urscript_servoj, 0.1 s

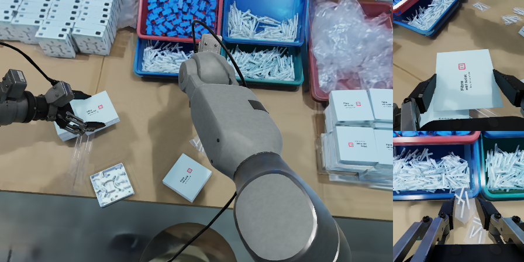R joints -139 -69 81 63 138 -27 21, 765 -110 68, 54 12 -83, 20 -98 -1, 34. L joints -28 -32 77 -101 -84 26 3, 578 122 73, 49 -50 -71, -72 -70 0, 84. Camera 240 -239 852, 41 12 -90, 28 -96 0
servoj([-2.4275, -1.2113, 1.4139, 1.0970, 2.4009, -0.4711, 0.3663]) # right
rq_move(168) # right
servoj([-0.4908, -0.5536, 1.3506, -1.7683, -1.4656, 0.4475, 0.0552]) # left
rq_move(42) # left

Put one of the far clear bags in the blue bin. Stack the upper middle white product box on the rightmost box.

servoj([-2.4428, -1.2826, 1.4070, 0.9939, 2.4222, -0.4861, 0.3439]) # right
rq_move(255) # right
servoj([-0.5112, -0.4833, 1.3695, -1.7540, -1.3923, 0.4266, 0.1731]) # left
rq_move(147) # left
